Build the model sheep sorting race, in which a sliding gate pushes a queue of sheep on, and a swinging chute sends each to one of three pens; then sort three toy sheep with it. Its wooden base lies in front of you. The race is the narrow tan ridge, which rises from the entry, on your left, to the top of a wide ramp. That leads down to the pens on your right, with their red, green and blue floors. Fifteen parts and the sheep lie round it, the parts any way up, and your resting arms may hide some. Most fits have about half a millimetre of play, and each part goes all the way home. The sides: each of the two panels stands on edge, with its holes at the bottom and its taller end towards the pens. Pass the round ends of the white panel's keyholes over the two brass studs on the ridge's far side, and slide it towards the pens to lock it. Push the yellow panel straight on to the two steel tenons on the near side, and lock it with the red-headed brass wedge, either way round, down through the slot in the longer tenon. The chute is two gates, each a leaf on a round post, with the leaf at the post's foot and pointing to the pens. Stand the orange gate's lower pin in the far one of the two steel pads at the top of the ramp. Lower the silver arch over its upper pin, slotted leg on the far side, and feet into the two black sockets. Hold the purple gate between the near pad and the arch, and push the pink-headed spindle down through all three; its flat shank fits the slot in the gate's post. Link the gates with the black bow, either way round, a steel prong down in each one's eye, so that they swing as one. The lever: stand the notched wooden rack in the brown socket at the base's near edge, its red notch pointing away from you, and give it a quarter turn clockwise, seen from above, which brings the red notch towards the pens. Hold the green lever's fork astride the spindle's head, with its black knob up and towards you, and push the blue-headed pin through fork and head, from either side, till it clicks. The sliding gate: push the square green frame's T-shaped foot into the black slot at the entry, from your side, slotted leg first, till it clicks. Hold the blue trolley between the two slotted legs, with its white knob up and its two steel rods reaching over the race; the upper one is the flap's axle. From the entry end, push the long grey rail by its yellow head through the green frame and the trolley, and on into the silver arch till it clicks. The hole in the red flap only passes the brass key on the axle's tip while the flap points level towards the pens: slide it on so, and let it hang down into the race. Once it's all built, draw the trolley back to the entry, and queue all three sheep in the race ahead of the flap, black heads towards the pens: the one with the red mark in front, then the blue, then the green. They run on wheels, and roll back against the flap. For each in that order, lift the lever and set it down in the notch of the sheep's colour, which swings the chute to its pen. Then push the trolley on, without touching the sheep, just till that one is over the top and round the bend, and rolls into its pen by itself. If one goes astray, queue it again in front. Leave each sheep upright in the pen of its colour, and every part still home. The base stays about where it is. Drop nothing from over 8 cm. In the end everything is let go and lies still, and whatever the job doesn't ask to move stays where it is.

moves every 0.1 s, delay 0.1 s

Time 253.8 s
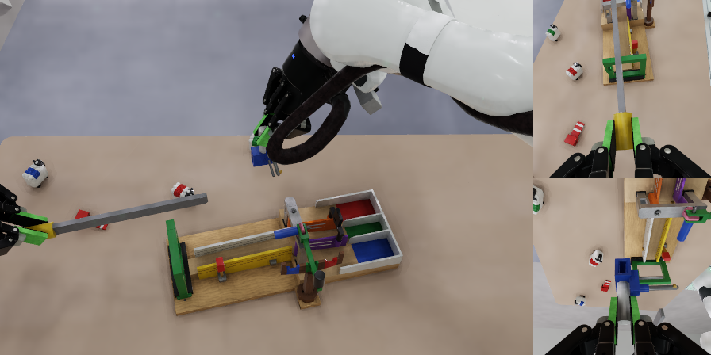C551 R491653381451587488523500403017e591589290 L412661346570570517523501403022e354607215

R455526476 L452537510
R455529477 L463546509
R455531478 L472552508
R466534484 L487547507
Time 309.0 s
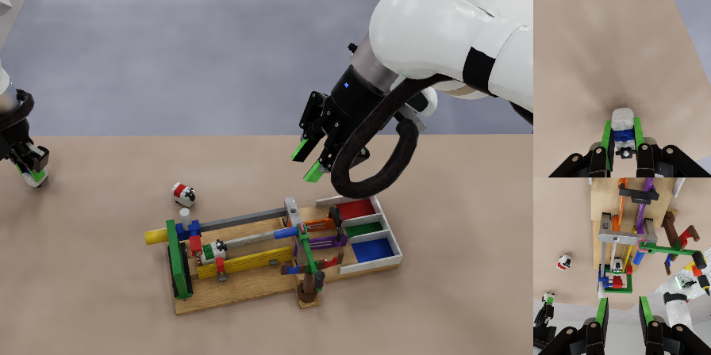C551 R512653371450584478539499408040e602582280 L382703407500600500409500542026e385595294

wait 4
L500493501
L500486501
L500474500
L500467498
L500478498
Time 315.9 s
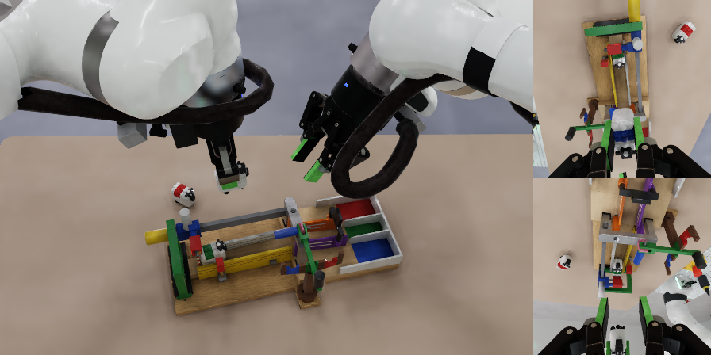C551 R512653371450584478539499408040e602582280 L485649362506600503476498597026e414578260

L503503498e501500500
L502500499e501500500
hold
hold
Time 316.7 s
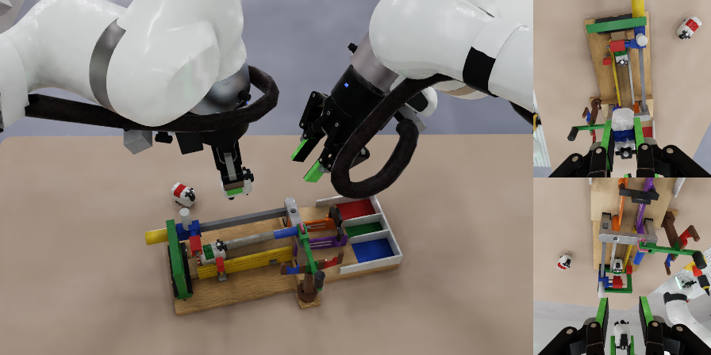C551 R512653371450584478539499408040e602582280 L486650361507600503477499597026e415578259

L500512500500500501490
L500523500
L500543501
L500554501
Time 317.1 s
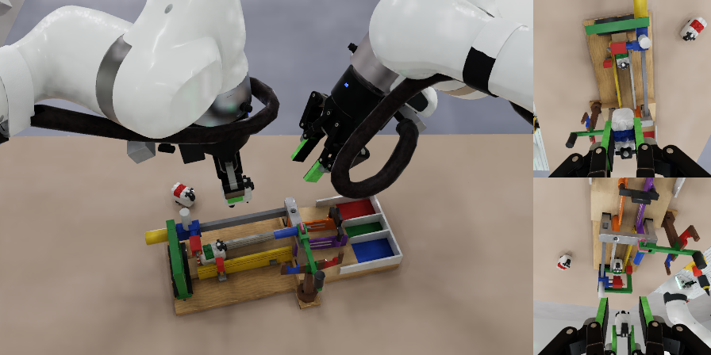C551 R512653371450584478539499408040e602582280 L486656360506600502477499597026e415579260

L499561501
L500560501
L500544501
L500529501
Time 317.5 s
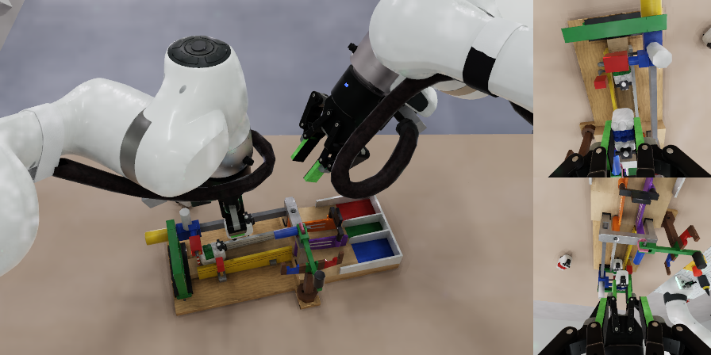C551 R512653371450584478539499408040e602582280 L486683360506600502477499597026e418579264

L500515501
L500512501
L501508501
L501503501
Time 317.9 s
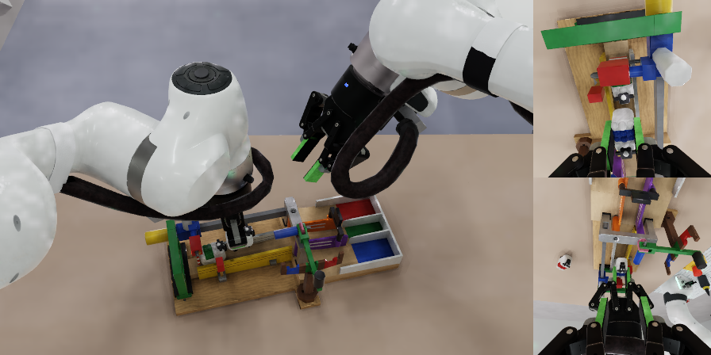C551 R512653371450584478539499408040e602582280 L486688360506600503477499597026e419580265

hold
hold
L500504500499501500490
L500508499
L500511500
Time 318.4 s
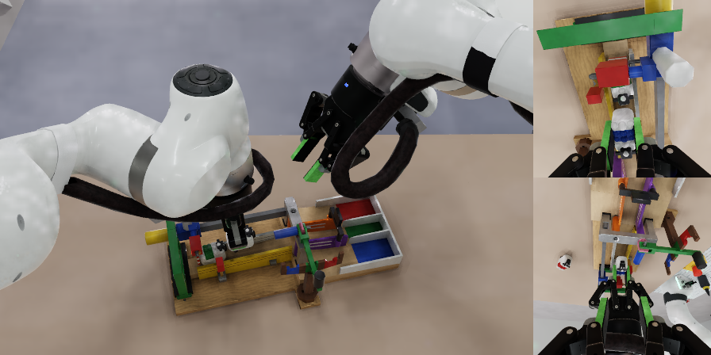C551 R512653371450584478539499408040e602582280 L486689360506600502477499597026e419580266

L500510501
L500509500
L500505500
L500505501
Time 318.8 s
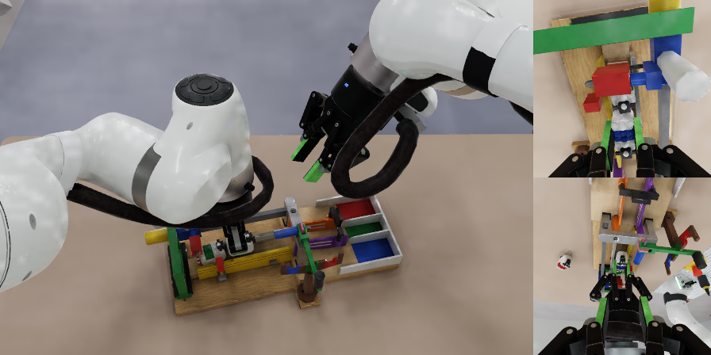C551 R512653371450584478539499408040e602582280 L486692360506600502477500597026e420581267

L500506501
L500507500
L500506500
L501504500
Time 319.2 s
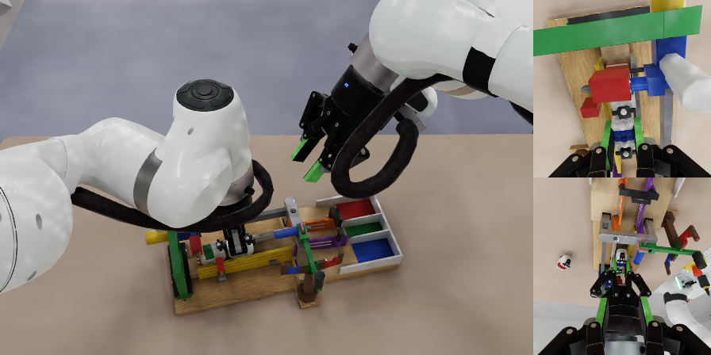C551 R512653371450584478539499408040e602582280 L486694360506600502477500597026e420581268

L501503500
hold
hold
hold
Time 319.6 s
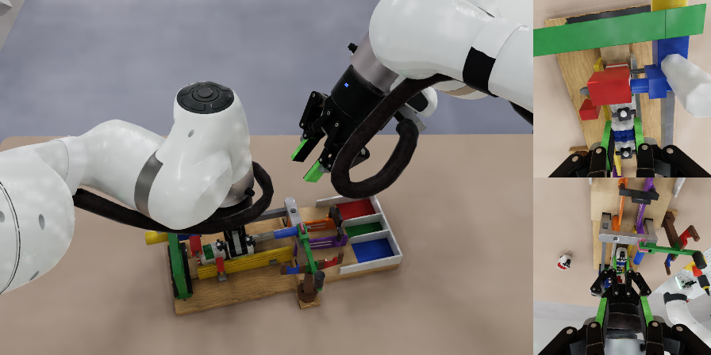C551 R512653371450584478539499408040e602582280 L486695360506600502477500597026e421581268

L500499500500500499514
L500498500500500499514
L499498500500500500514
L499498500500500500507
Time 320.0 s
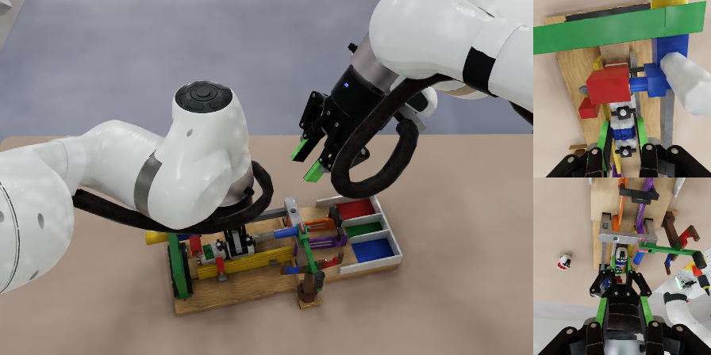C551 R512653371450584478539499408040e602582280 L486695360507600502477500597040e420581268

L498492499
L498486499
L496471500
L494461502499502500500
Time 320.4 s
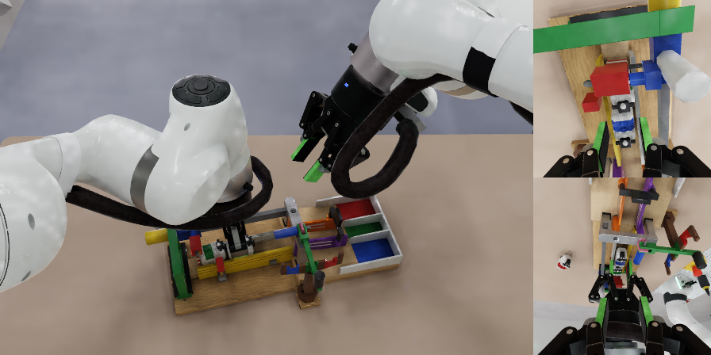C551 R512653371450584478539499408040e602582280 L486689360507600502477499597040e419580267

L481456517499512498500
L470459531498521495500
L460475546498524494500
L461488549498526494500
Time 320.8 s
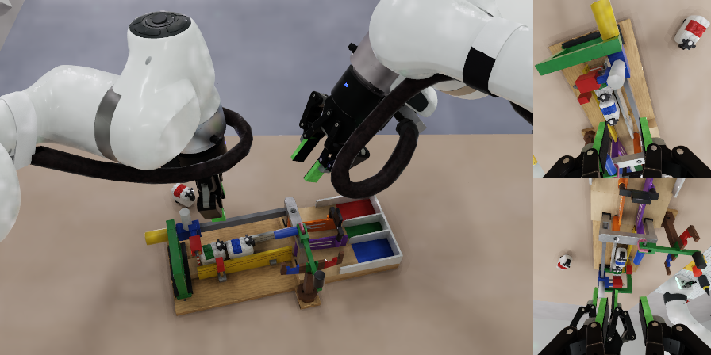C551 R512653371450584478539499408040e602582280 L477674370512599500499500600040e416580267

L463504550498526493505
L462511550497526493505
L466524544498524494505
L474534537498522495500
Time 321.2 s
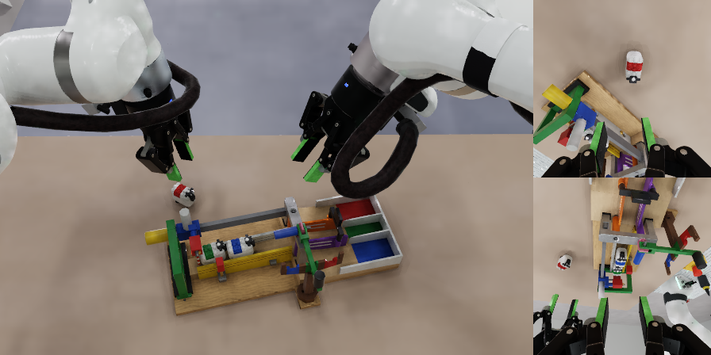C551 R512653371450584478539499408040e602582280 L458677392520597490541501591045e419587283

L486535521499513497500
L493528510499505498500
L500511500
L500503500
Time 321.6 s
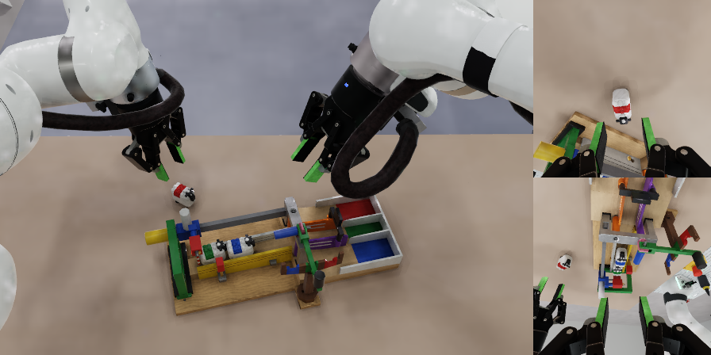C551 R512653371450584478539499408040e602582280 L454689398522597486552500585046e420592293

hold
hold
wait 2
L500505498
L500509497
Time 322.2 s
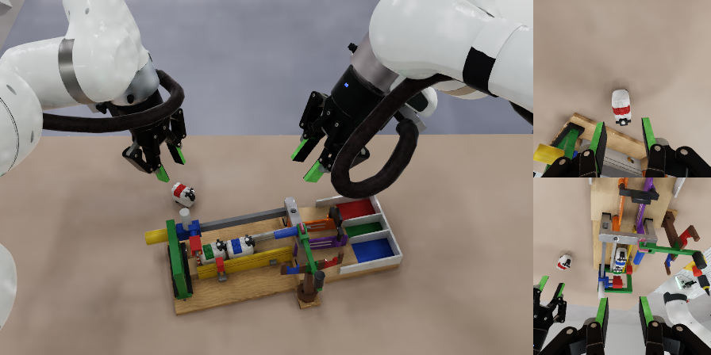C551 R512653371450584478539499408040e602582280 L454690398522596486552500585046e420593294

L501517497500502501500
L502520497
L503520498
L503518498
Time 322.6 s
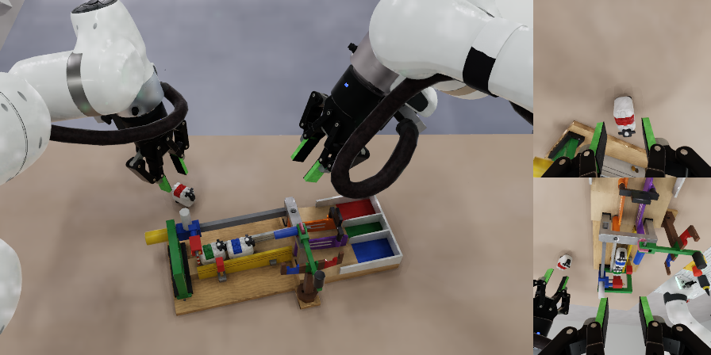C551 R512653371450584478539499408040e602582280 L455697396521597485554501584046e421593295

L503512499
L503510499
L502505500
L501504500
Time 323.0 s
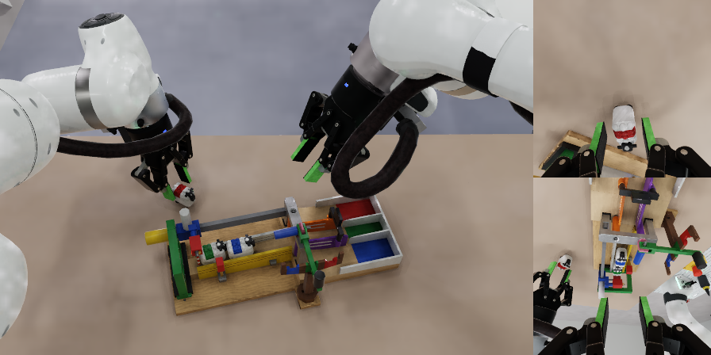C551 R512653371450584478539499408040e602582280 L456701396521597485554501584046e421594295

L500502500500500499460
L500501500500500499460
L500500500501500500460
L500500500501500500468
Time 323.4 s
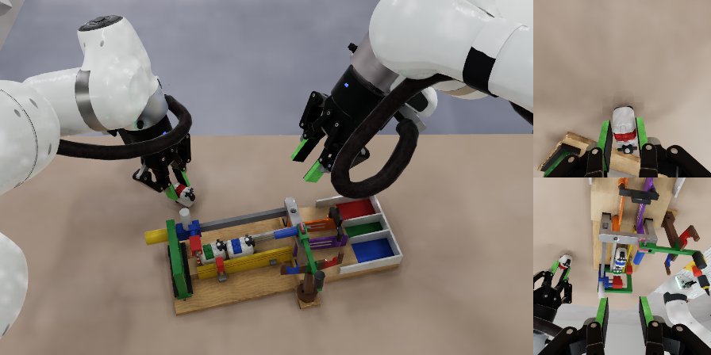C551 R512653371450584478539499408040e602582280 L456702396522596485554501584029e421594295

L500500500500500500474
L499500500500500500474
L500500500500500500474
hold
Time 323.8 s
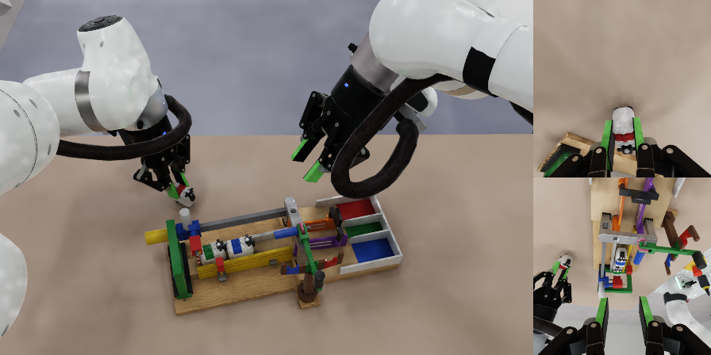C551 R512653371450584478539499408040e602582280 L456702396522596486554500584026e421594295

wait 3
L500493500
L500486500
L500474499
L499468499
L498479499
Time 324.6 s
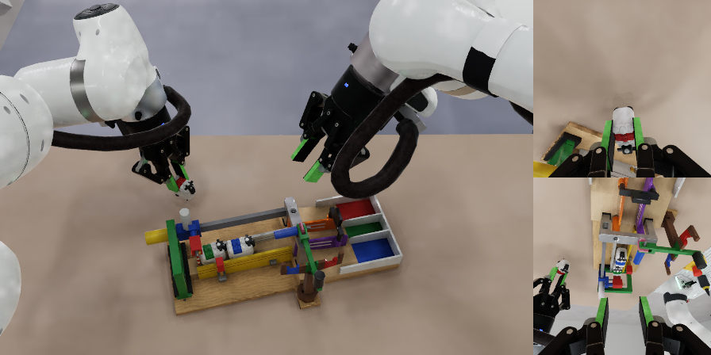C551 R512653371450584478539499408040e602582280 L456695396523596486554500584026e420593294

L498495499
L499505499
hold
hold
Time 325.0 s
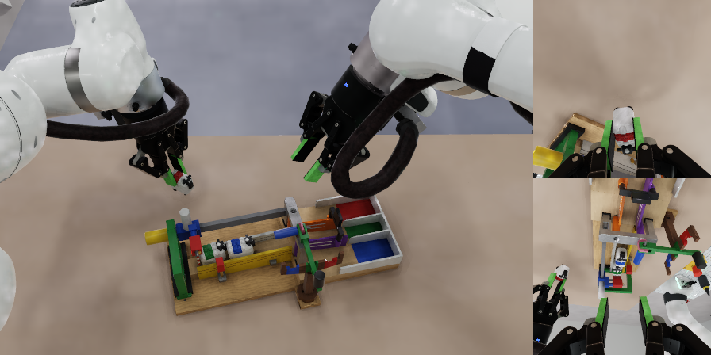C551 R512653371450584478539499408040e602582280 L456692396522596486554500584026e420592293

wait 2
L505496495500495500490
L510493491500490500490
L523487480500486499490
L531483473500483498490
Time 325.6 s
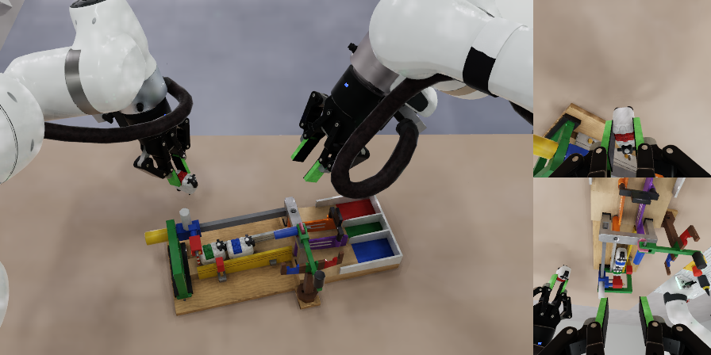C551 R512653371450584478539499408040e602582280 L461688392524596488542501591026e420589287

L538481468501481498490
L539480467501481498490
L540482465500482498490
L540483466500481499490
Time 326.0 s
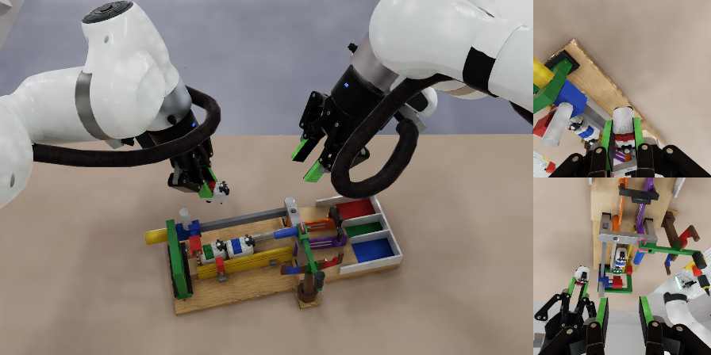C551 R512653371450584478539499408040e602582280 L475681380529596495519499598025e418583275

L540487466500480499490
L540489465501480499490
L532505472501481499490
L523518480501482499490
